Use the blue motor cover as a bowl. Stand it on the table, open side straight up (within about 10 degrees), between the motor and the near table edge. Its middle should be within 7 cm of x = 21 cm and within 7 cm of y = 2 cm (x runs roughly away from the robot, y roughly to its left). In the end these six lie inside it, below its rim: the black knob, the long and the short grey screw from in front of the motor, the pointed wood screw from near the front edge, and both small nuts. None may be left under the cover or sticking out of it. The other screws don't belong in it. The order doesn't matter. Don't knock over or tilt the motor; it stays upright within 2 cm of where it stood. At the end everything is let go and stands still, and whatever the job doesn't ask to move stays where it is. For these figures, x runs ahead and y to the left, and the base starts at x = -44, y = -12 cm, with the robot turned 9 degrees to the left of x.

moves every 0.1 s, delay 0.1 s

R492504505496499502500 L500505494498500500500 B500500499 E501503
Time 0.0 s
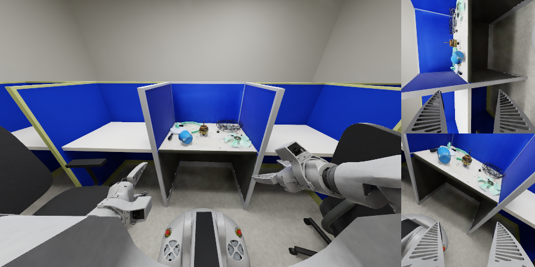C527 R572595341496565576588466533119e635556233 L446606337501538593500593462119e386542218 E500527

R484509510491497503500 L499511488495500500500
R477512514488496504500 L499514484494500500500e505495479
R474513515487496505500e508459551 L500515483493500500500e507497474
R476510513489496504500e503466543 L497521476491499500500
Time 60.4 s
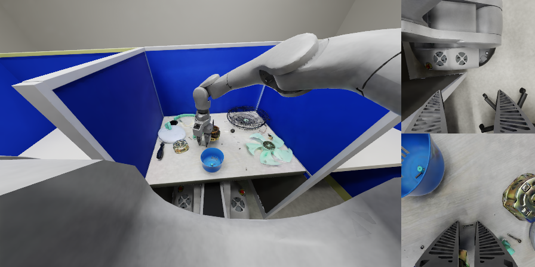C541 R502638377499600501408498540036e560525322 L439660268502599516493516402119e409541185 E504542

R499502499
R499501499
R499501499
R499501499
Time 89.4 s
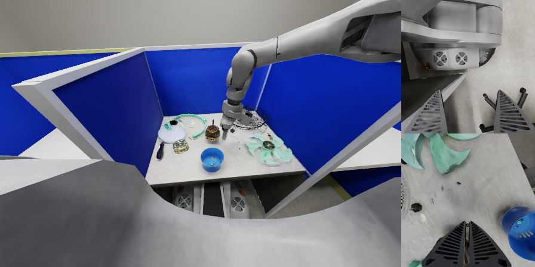C541 R530614371495599511454508412007e589504319 L436658269501599516493516402119e406538186 E504542

R499488471499510500500
R497492472498511499500
R492494475498512499500e495478498
R486494477499514500500e492476498
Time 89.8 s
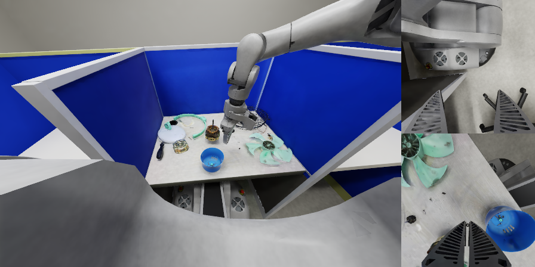C541 R528611357496600508440504420007e591497317 L436658269501599516493516402119e406538186 E504542

R480493480499517500500
R477495479498520499500
R472497482497521499500
R469498485497522499500
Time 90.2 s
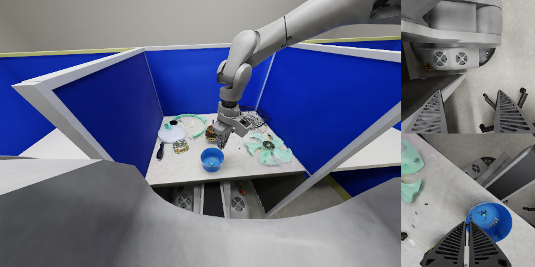C541 R516608345498600503418500443007e584489317 L436658269501599516493516402119e406538186 E504542

R474500491498519499500
R479501494499516499500
R486502497499511499500
R492502500499508499500e492504504
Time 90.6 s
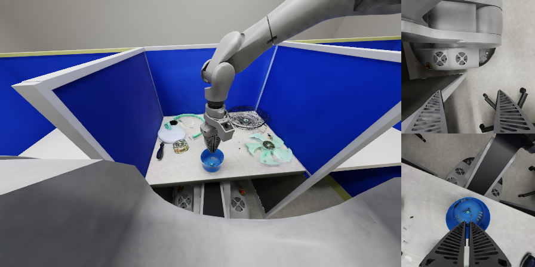C541 R508607342498600500408498461007e578487318 L436658269501599516493516402119e406538186 E504542

R498503501500504499500
R499503500
R500502500
R500502501
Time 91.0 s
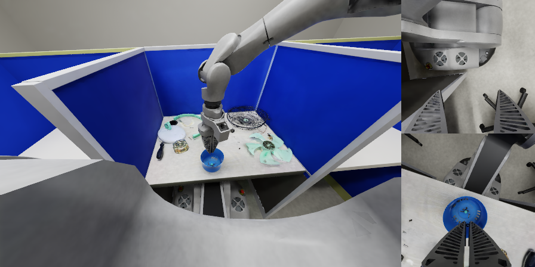C541 R507607342499600500407499463007e577487319 L436658269501599516493516402119e406538186 E504542

R501502501
R501502501
R501502501
R501502501
R501502501
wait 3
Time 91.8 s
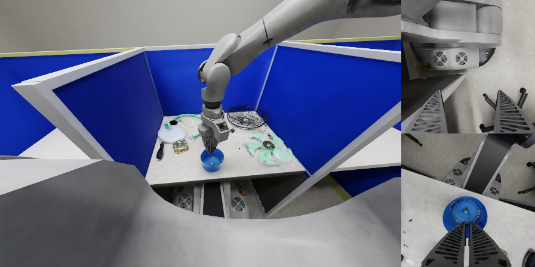C541 R508608342499600500407499463007e577489319 L436658269501599516493516402119e406538186 E504542

R501509501
R501517501
R501533500
R503545500
R502546499
